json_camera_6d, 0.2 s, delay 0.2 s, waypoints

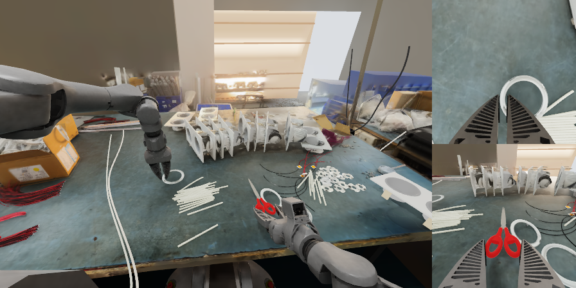R 183 239 634, -16 -1 99, 98 -9 16, 73. L -239 146 791, -4 78 62, 96 -14 24, 15. Base. Camera 587, 0 -86 -50
{"right": {"position": [0.183, 0.239, 0.634], "rotation": [-0.090, -0.996, -0.021, 0.983, -0.092, 0.160], "gripper": 0.073}, "left": {"position": [-0.239, 0.146, 0.791], "rotation": [-0.275, -0.608, 0.745, 0.961, -0.144, 0.237], "gripper": 0.015}, "base": [0.000, 0.000, 0.000]}

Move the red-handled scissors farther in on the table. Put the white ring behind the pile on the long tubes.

{"right": {"position": [0.185, 0.237, 0.639], "rotation": [-0.091, -0.996, -0.013, 0.983, -0.092, 0.158], "gripper": 0.032}, "left": {"position": [-0.240, 0.149, 0.788], "rotation": [-0.243, -0.615, 0.750, 0.969, -0.127, 0.210], "gripper": 0.000}, "base": [0.000, 0.000, -0.001]}
